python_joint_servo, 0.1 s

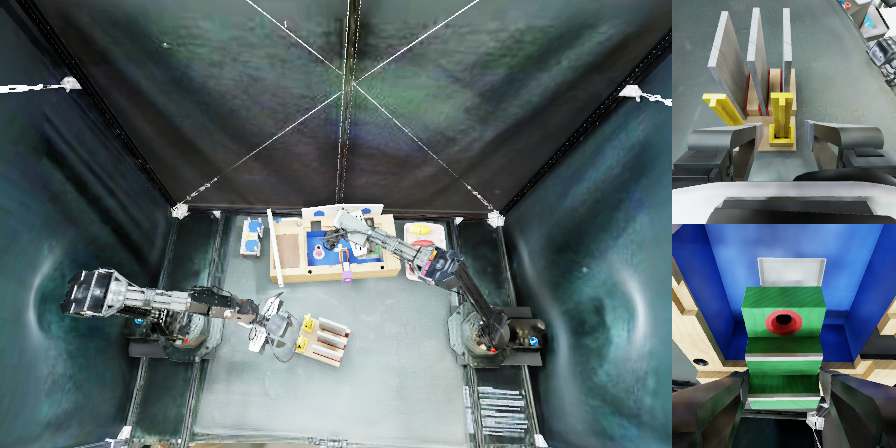R joints -31 41 -34 -16 108 -38, 277 -119 110, 3 -52 -86, 100 10 -2, 50. L joints 1 -26 52 -33 23 44, -38 136 146, -22 -67 -71, -95 30 1, 38. Camera -198 29 1249, 43 -2 -90, 2 -100 3
right.servo_j([-0.541, 0.716, -0.594, -0.286, 1.886, -0.657])
right.gripper.move(0.050)
left.servo_j([0.019, -0.446, 0.910, -0.580, 0.407, 0.763])
left.gripper.move(0.038)

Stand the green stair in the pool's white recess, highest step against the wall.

right.servo_j([-0.548, 0.705, -0.555, -0.289, 1.837, -0.640])
right.gripper.move(0.007)
